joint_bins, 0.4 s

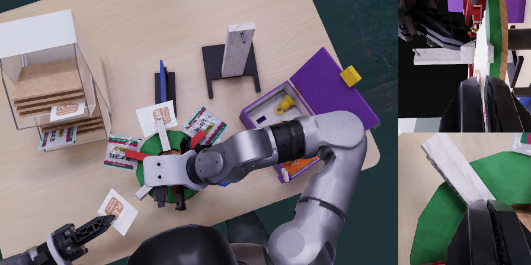R joints -70 -57 61 -39 89 52 -14, 196 13 127, 17 63 -75, 97 -25 1, 0. L joints 1 61 -7 4 92 -66 63, 156 120 115, 19 -98 0, 3 1 -100, 2. Camera 93 -26 968, 19 -7 -98, -34 -94 0

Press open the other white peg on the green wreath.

127 129 128 127 131 129 123 0 128 130 126 128 127 130 128 0
